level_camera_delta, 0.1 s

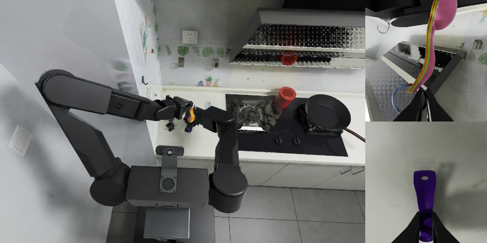R 79 1241 704, 2 100 1, -92 2 39, 14. L 39 740 521, 79 39 47, -60 34 73, 6. Camera 1271, 1 86 51, 100 -1 0

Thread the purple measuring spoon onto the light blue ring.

R491496470499506504494 L501501499500500500494
